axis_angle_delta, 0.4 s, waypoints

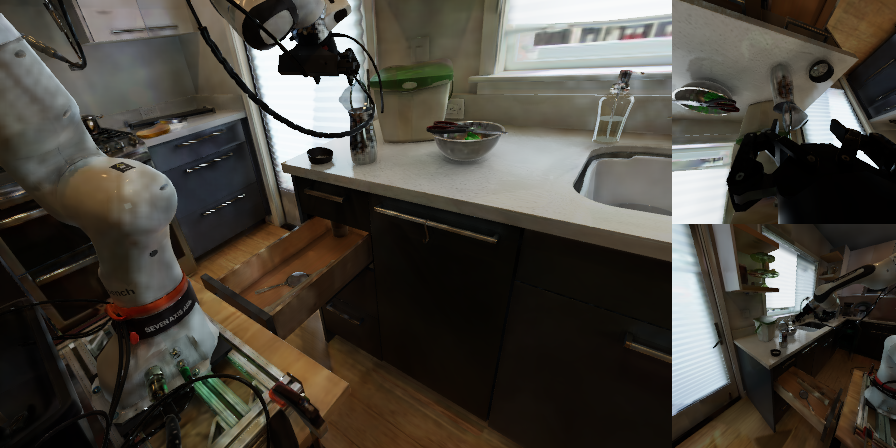R 600 50 256, 63 28 -73, -30 95 10, 85. Camera -100 -567 370, 62 61 -50, 64 -76 -13

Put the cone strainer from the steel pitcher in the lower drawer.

position: 3.2 0.9 1.0; rotation: 0.23 -0.96 0.18 3.8; gripper: 8.6
